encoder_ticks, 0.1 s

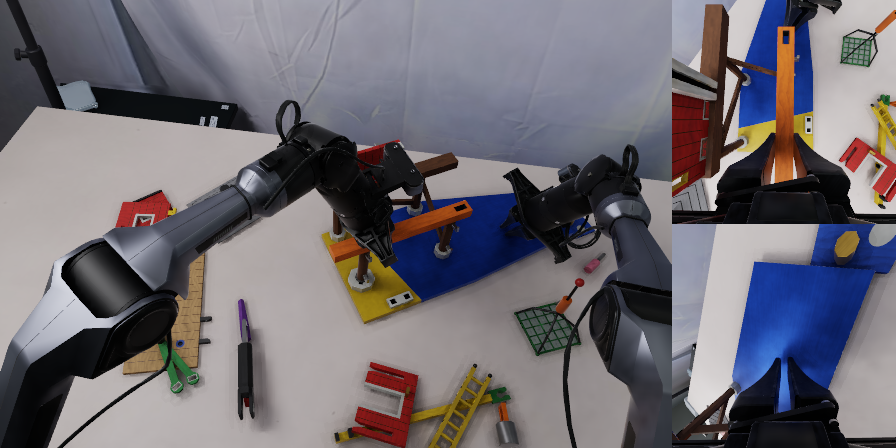R joints -4 148 -122 25 57 31, 566 -267 25, 30 33 -90, -67 -59 -44, 8. L joints -34 134 -120 -11 61 27, 437 -45 126, 22 -33 -92, -85 -53 -2, 22. Camera -16 -55 734, 60 10 -79, 16 -99 0
2001,3728,665,2338,2693,2396,8,1662,3570,681,1926,2746,2356,22

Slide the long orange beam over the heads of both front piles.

1998,3745,654,2334,2690,2394,8,1669,3582,649,1908,2773,2360,0
